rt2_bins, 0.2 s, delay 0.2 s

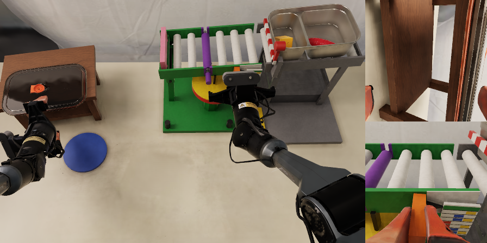R 514 -165 205, 97 -2 -26, 0 -100 9, 15. L 448 354 126, 88 13 -46, 46 7 89, 103. Camera -2 -8 849, 51 -1 -86, -2 -100 0

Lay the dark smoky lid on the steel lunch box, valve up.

0 128 128 128 128 128 128 255 120 129 132 137 109 119 0
